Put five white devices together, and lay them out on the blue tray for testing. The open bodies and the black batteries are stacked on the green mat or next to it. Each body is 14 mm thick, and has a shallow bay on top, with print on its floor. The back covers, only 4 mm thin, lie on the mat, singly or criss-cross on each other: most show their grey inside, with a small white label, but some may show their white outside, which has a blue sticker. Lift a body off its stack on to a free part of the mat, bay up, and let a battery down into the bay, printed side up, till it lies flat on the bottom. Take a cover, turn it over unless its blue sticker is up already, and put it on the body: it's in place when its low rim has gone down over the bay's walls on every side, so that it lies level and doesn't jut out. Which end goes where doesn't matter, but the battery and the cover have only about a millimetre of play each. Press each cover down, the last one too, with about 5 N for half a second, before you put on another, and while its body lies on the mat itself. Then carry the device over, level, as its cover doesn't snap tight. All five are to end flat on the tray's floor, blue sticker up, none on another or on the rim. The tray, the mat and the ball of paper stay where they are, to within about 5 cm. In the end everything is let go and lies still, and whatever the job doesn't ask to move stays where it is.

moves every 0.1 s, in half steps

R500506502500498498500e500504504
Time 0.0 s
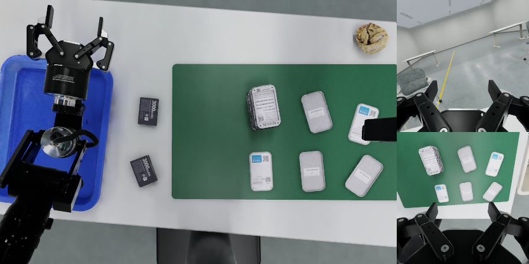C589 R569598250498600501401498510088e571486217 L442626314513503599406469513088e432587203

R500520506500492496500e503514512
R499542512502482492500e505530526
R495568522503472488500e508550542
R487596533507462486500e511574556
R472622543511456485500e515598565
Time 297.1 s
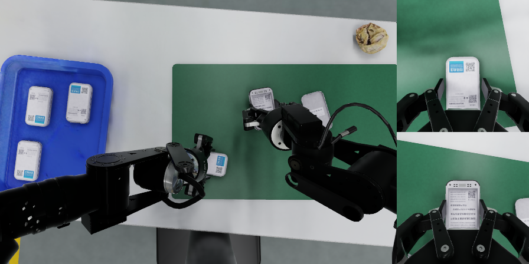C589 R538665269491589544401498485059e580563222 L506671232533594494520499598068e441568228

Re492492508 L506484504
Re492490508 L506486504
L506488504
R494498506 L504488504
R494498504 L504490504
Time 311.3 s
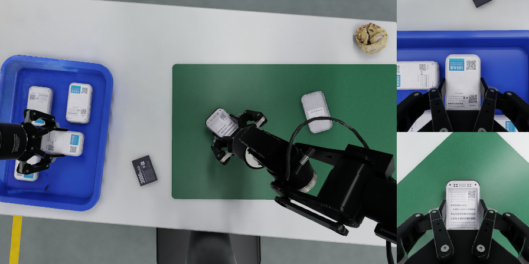C589 R512666254462587530433496426059e574563224 L415664246533594495514500599060e405552219

R413514348498392494490e470514497
R436514359498402492490e474512497
R454514378500418492490e478510497
R470512405500436492490e482510497
R481510431500456494490e488508497
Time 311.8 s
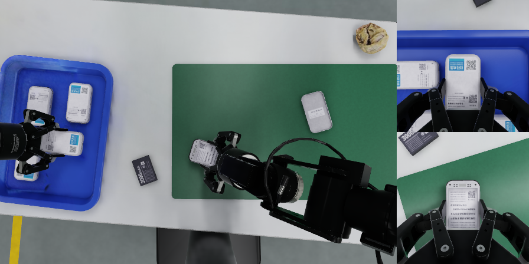C589 R504667237455589512471498404059e570564224 L415664246533594496514500599060e405552219

R488506453498472496490
R493504468498482498490
R495504476498488498490
R497504482498492500490
R497504486
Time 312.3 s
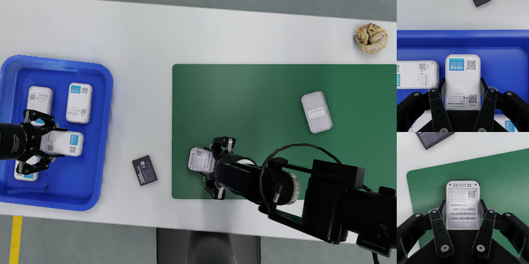C589 R503668233456589507480498402059e569564223 L414664246533594495514500599060e405552219

R497502488
R498502492
hold
hold
hold
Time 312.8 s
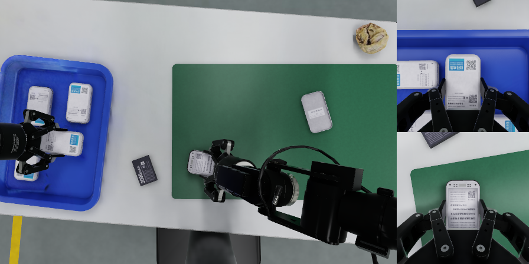C589 R502668232455589506482497402059e569565223 L414664246533594495514500599060e405552219

hold
R500498504
R500498504
R502498504
R502498504
R502500504
R502500504
R502500504
hold
R500512502 L500512500500498500490
R498524502 L500522500
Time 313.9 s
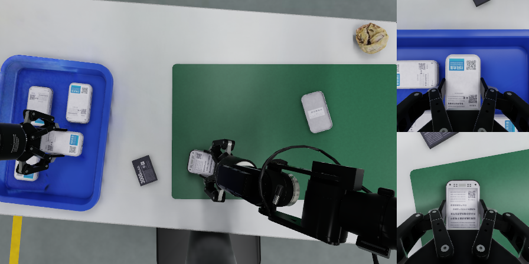C589 R503668232455589507481498402059e569565223 L414664246533594496514500599060e405553219

R498534500 L502532500
R496534494 L506536502
R496530492 L506538500
R498522492e497524482 L506538500
R498516492e501522484 L504538500
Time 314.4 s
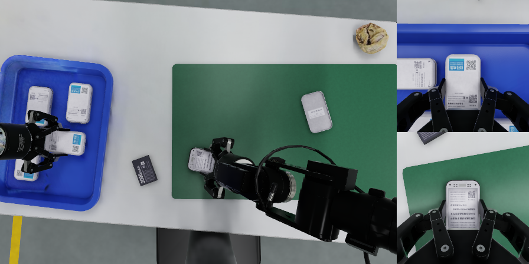C589 R503672233455589507481498402059e567567222 L414669246533594496513500599060e408558219

R498510492 L504534500
R498506494 L504530500
R498504494 L504522500
R500504494 L506514500
R500504496500500500516 L506510500
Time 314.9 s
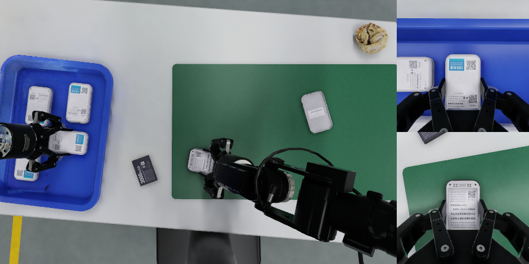C589 R502673233455589507481498402060e568569220 L414672246533594496513500599060e411564217

R500502496500500500516 L506506500
R500502498500500500512 L504504500
L504502500
L504502500
hold
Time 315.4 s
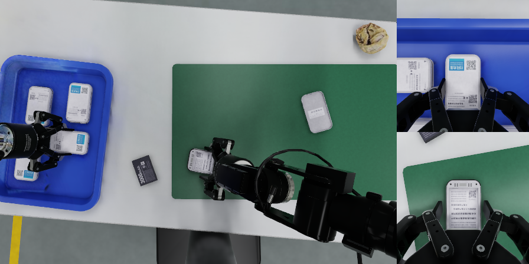C589 R502673232455589507481498402073e568569220 L414673246533594496513500599060e412565217

hold
R500496500
R498492500
R498480502 L500500498500500500514
R498468502 L500500498500500500507
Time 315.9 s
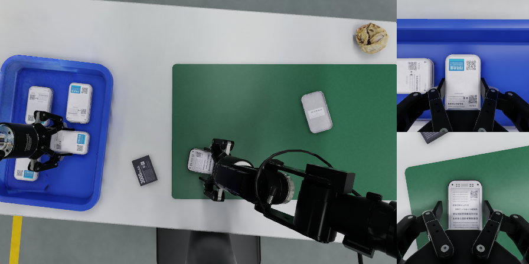C589 R502673231455589506481497402073e568569220 L415673246533594496513500599065e412565217

R502462504e526488507
R500456504e528486507
R500454506 L496498500e506498508
R500454506 L494498502e506498508
R498458508 L494498502
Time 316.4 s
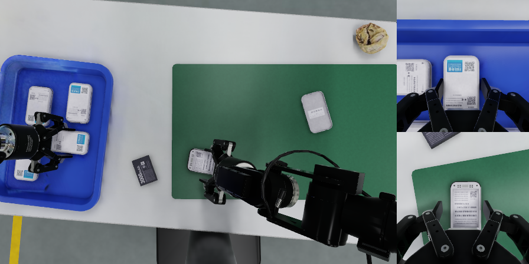C589 R502667231455589506481497402073e572567221 L415673245533594496513500599067e412564218

R498466508 L496494504
R498476506 L502492504
R500484506 L504488504
R500488506 L502484502
R500492506 L500480502
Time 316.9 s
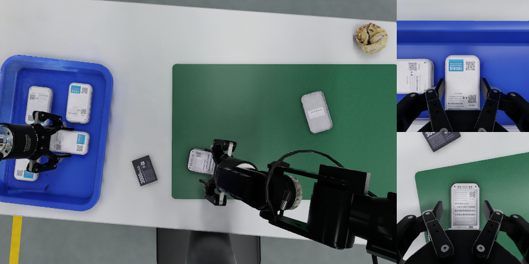C589 R502665231455589506481497402073e573566222 L415672246533594496513500599067e412562219

R500492506e508506494 L500480500
R498494506e508508494 L500480500
R498496504 L500482500
L500484500
R500502496 L500484500e501480512
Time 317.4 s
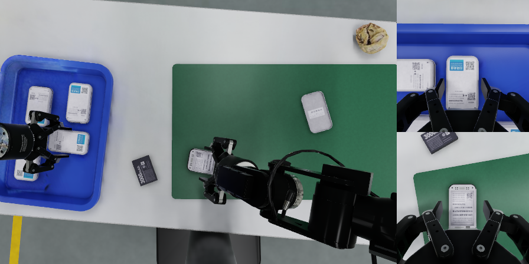C589 R502663233455589507481498402073e574566221 L415669246533594496513500599067e410558220

R500504496 L500486500e503480512
R500504496 L502486502
R500504498 L502488502
R502502500 L502488502
L502490502
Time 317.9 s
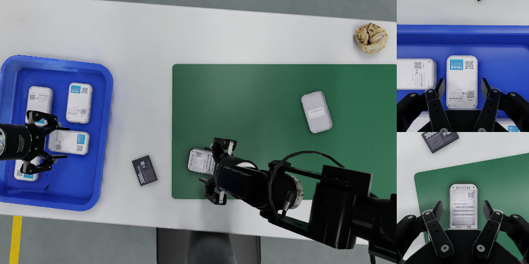C589 R502664232455589507481498402073e574567221 L414668246533594496513500599067e410556222

L504490502
L504490502
L504490502
Re504508494 L502490502
Re504508494 L502490502
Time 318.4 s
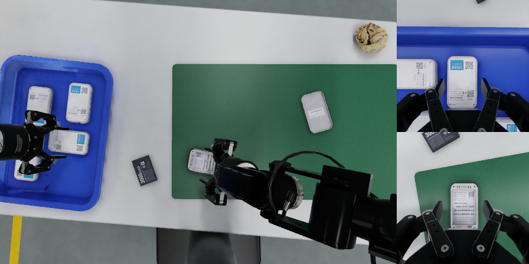C589 R502664232455589506481498402073e574567221 L414666246533594496512500599067e409554222

L502490502
L502492502
L504492502e504490508
L504494502e506494508
L504496502
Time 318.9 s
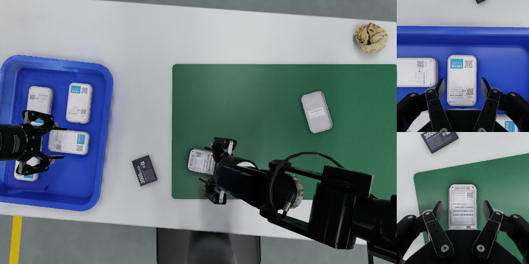C589 R502664233455589507481498402073e575568220 L413665246532595496512500599067e409552223

L508496502
L510498502
L510500502
L508500502
L504500502
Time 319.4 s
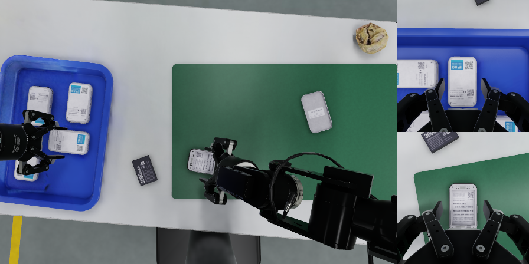C589 R502664232455589507481498402073e575568220 L414665246533594496513500599067e410552224

hold
hold
hold
hold
hold
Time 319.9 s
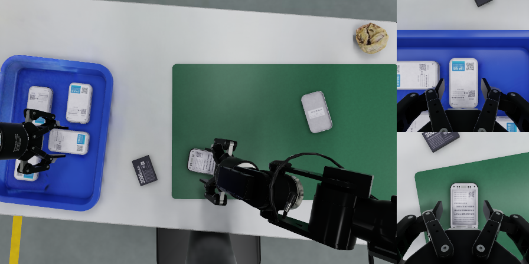C589 R503664232455589506481497402073e575568220 L415664246533594496513499599067e410552224

L496502496
L498502496
L498502496
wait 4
R508504504498504498500e500500500
R531510513496512494500e506496502
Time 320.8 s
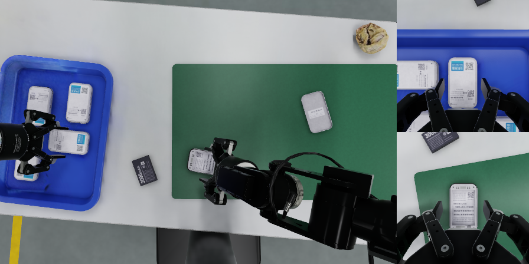C589 R502664232455589507481498402073e575568220 L415665246533594496513500599067e410552223

R565520529491524486500e512488505
R608530549485538481500e522480509
R653538569481554473500e531472513
R690536585479570471500e539464514
R719530600479584469500e547456514
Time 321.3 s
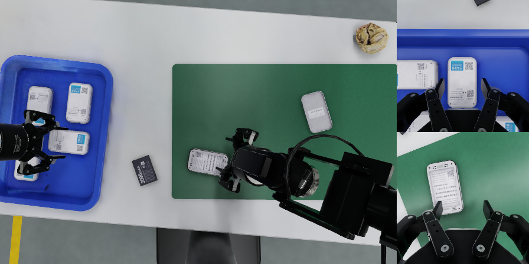C589 R517668239465593508462494408073e578565221 L415665246533594496513500599067e410552223

R739518611479596469500e551450514
R694510591485578477500e541460510
R701496595489584478500e543456510
R703484597491588482500e544454508
R711470605495594484500e546450506
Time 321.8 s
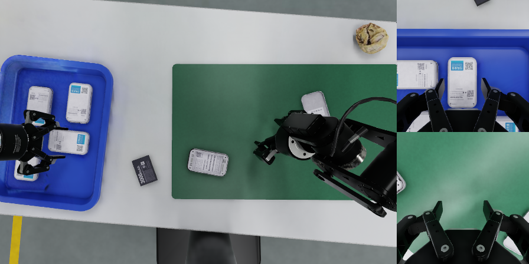C589 R542669251479597511431493428073e583560223 L415665246533594496513500599067e410552223

R709460605497594488500e546450506
R693454599502590492500e542452504
R664454587504578494500e536458502
R627460568504560496500e528466501
R590470548504542498500e520476501
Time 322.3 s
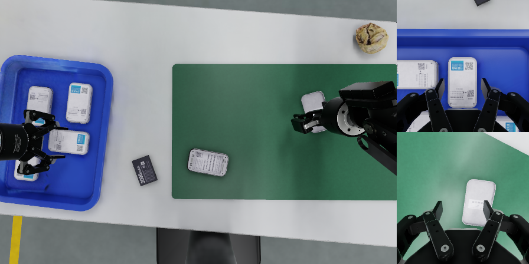C589 R568664265490598517407497464073e589553223 L415665246533594496513500599067e410552223

R561478531504528498500
R541486518502518498500
R527490511502512500500
R518494509502508500500
R514496505
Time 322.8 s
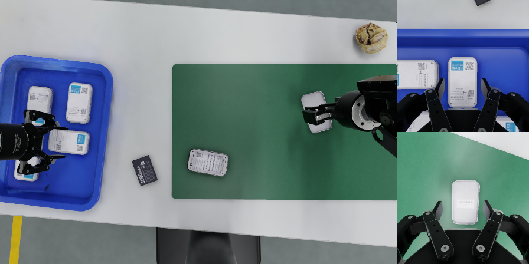C589 R573662267492598518404498472073e590552223 L415665246533594496513500599067e410552223

R510498506
R506498502
hold
hold
R496502498
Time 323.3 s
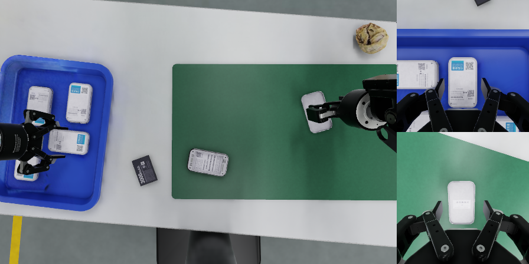C589 R575662268493598519403498474073e591551223 L415665246533594496513500599067e410552223

R494502498
R494502498
R494502498
R494502498
R494502498
R496502498
hold
